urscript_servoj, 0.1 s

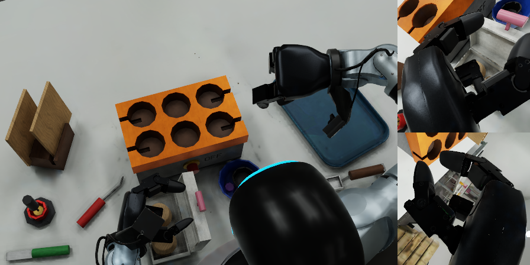R joints -64 -91 59 2 -17 -52 -15, 270 -146 196, 35 20 -91, 8 97 24, 19, tips 13 74 130, 13 96 130, -36 41 63. L joints 20 12 3 -47 7 33 -36, 179 61 114, -14 -96 -25, -99 15 -1, 49, tips 1 -58 132, 1 -113 133, -41 -45 60. Camera -69 135 950, 40 -17 -90, -39 -92 0
servoj([-1.1123, -1.5897, 1.0384, 0.0276, -0.2912, -0.9143, -0.2689]) # right
rq_move(206) # right
set_thumb([0.013, 0.074, 0.130]) # right
set_index([0.013, 0.096, 0.130]) # right
set_middle([-0.036, 0.041, 0.063]) # right
servoj([0.3571, 0.2018, 0.0498, -0.8202, 0.1141, 0.5805, -0.6353]) # left
rq_move(125) # left
set_thumb([0.001, -0.058, 0.132]) # left
set_index([0.001, -0.113, 0.133]) # left
set_middle([-0.041, -0.045, 0.060]) # left

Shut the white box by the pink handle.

rq_move(192) # right
set_index([0.013, 0.095, 0.130]) # right
servoj([0.3571, 0.2009, 0.0399, -0.8232, 0.1281, 0.5811, -0.6317]) # left
rq_move(106) # left
set_thumb([0.001, -0.059, 0.132]) # left
